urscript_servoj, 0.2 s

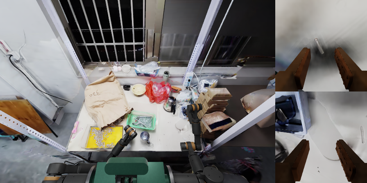R joints 146 -85 83 79 10 -124 -89, 520 -504 102, 17 -1 -99, -98 -10 -17, 29. L joints -95 -130 142 -91 23 125 -101, 345 47 22, 0 0 -100, 81 -58 0, 26. Camera -41 -54 1179, 64 2 -76, 0 -100 -3
servoj([2.5466, -1.4765, 1.4498, 1.3765, 0.1730, -2.1672, -1.5598]) # right
rq_move(151) # right
servoj([-1.6647, -2.2612, 2.4788, -1.5935, 0.3938, 2.1818, -1.7665]) # left
rq_move(162) # left

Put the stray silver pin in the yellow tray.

rq_move(152) # right
servoj([-1.6659, -2.2619, 2.4662, -1.5908, 0.3924, 2.1822, -1.7678]) # left
rq_move(167) # left
